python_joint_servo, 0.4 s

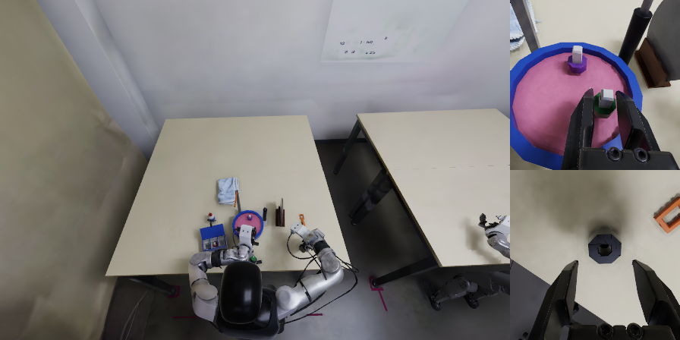R joints -95 -83 108 3 60 46 42, 253 -273 45, 6 10 -99, 72 -70 -2, 50. L joints -57 35 -66 -25 -81 14 74, 325 -15 108, 88 -25 -40, -26 -96 2, 21. Camera -65 -41 1072, 62 1 -79, 0 -100 -2
right.servo_j([-1.665, -1.442, 1.891, 0.054, 1.051, 0.800, 0.737])
right.gripper.move(0.050)
left.servo_j([-0.999, 0.618, -1.150, -0.443, -1.406, 0.250, 1.289])
left.gripper.move(0.021)

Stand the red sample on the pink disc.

left.servo_j([-1.163, 0.949, -1.065, -0.606, -1.663, 0.486, 1.192])
left.gripper.move(0.022)
